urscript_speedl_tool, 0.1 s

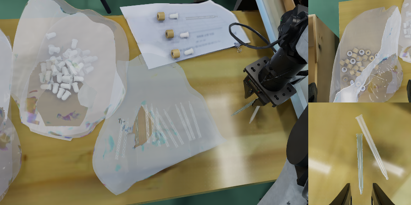R 348 657 373, 1 100 1, 56 0 -83, 23. L -319 394 242, -4 87 49, 100 0 8, 98. Camera 707, 16 88 46, 98 -18 0

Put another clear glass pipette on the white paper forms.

speedl(in_tool([0.000, 0.000, 0.000, 0.00, 0.00, 0.00]), a=5) # right
rq_move(198) # right
speedl(in_tool([0.000, 0.000, 0.000, 0.00, 0.00, 0.00]), a=5) # left
rq_move(0) # left
